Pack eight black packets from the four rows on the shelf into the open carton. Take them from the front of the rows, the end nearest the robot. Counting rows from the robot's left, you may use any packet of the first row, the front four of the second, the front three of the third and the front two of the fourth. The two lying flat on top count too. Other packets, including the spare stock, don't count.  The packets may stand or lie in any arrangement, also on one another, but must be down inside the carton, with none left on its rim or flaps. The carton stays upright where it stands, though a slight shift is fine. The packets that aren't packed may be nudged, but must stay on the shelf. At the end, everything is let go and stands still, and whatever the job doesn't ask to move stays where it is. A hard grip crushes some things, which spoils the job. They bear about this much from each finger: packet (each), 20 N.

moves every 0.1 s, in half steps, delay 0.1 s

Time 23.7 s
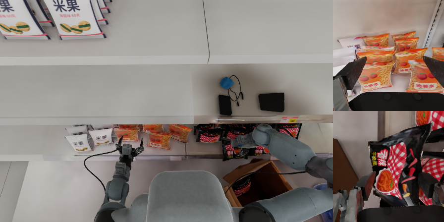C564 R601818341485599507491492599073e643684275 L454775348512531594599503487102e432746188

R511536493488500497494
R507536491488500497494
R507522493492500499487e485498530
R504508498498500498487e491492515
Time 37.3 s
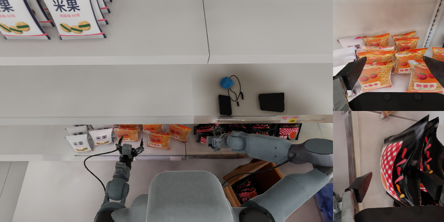C564 R565815356477591536496463593086e634682292 L454775348512531594599503487102e432746188

R504538498492500499500
R502536500494500499494
R504530502496502498494
R502518500498500500487e486496519
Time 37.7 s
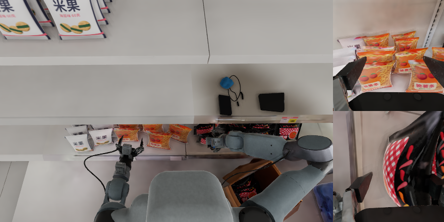C564 R565821356478592532496467594082e632683296 L454775348512531594599503487102e432746188

R502508498498500500487e491492513
R506502499500500498487
R504500502500502500487
R502500500500500500487
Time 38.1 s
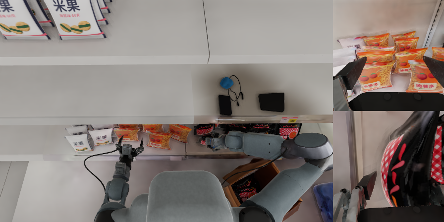C564 R565822355478592531496467594065e630683297 L454775348512531594599503487102e432746188

R502500500500500500487
R502500500500500500487
R502500500500500500487
R502500500500500500487
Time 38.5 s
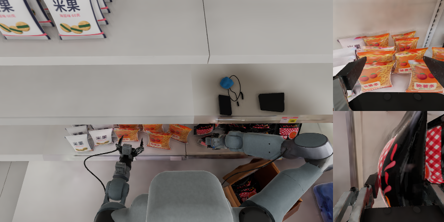C564 R565822356478592531496467594050e630683297 L454775348512531594599503487102e432746188

R502500500500500500487
R502502500500500500487
R502502500500500500487
R500500500500500500487
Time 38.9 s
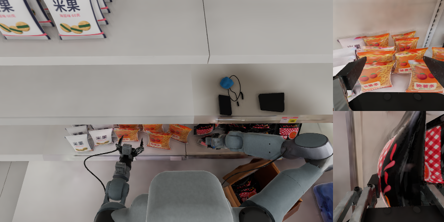C564 R565822356478592531496467594044e631683297 L454775348512531594599503487102e432746188

R500500500500500500494
R500500500500500500494
R500496500500500500494
R500490500500500500504
